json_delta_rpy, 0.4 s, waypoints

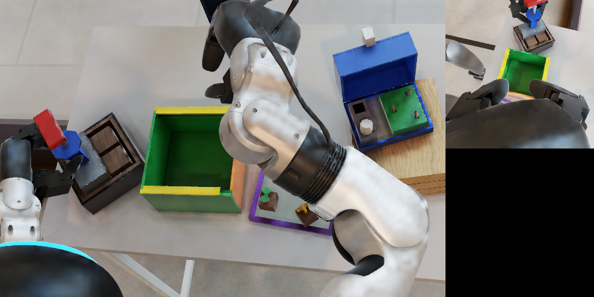R 358 -5 250, -16 63 -76, 97 24 -1, 25, tips -20 71 129, -21 102 123, -51 43 53. L 336 239 83, 54 -62 -57, 78 63 6, 19, tips 19 69 125, 15 90 124, 47 33 51. Camera 1 -199 854, 40 25 -88, 12 -97 -23

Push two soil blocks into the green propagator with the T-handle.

{"right": {"rotation": {"roll": 0.0, "pitch": -0.1, "yaw": 0.0}, "grip": 0.00, "thumb": {"thumb_x": 1.8, "thumb_y": 16.2, "thumb_z": -5.5}, "index": {"index_x": 3.8, "index_y": -10.6, "index_z": -4.0}}, "left": {"position": {"x": -2.4, "y": 1.0, "z": 31.7}, "rotation": {"roll": -1.0, "pitch": 2.8, "yaw": -0.3}, "grip": 0.00, "thumb": {"thumb_x": 0.1, "thumb_y": 0.2, "thumb_z": -0.2}, "index": {"index_x": 0.1, "index_y": 0.3, "index_z": 0.1}}}
